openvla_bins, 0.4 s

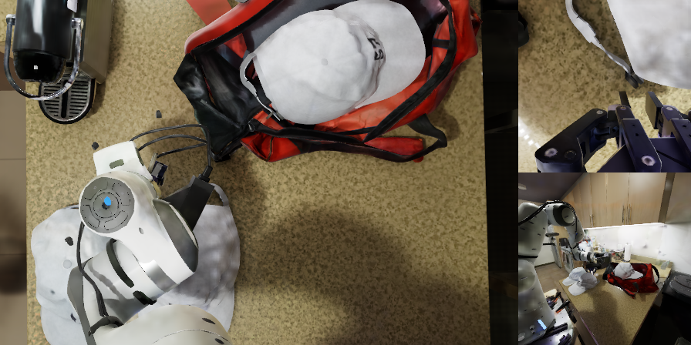R -192 45 1116, -1 1 100, -44 90 -1, 24. Camera 1155, 0 -3 -100

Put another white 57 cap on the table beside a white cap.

134 121 56 129 127 117 77
